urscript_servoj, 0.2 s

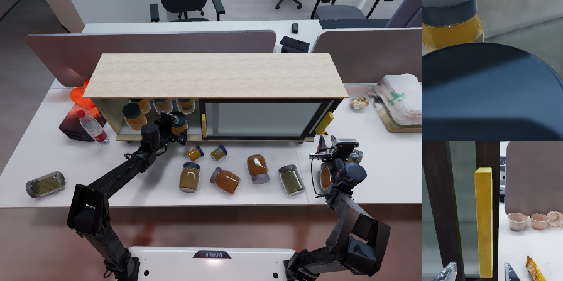R joints -30 92 39 55 -29 1, 437 -447 212, 100 1 1, 1 -100 0, 37. L joints -13 104 68 17 12 8, 525 149 167, 84 -41 -36, -45 -89 -3, 86. Camera 6 -15 891, 52 2 -85, 2 -100 -1
servoj([-0.5172, 1.6029, 0.6847, 0.9645, -0.5091, 0.0109]) # right
rq_move(150) # right
servoj([-0.2252, 1.8205, 1.1820, 0.3016, 0.2030, 0.1342]) # left
rq_move(7) # left

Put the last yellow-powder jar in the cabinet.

servoj([-0.2431, 1.8933, 1.2705, 0.4020, 0.1710, 0.0695]) # left
rq_move(69) # left
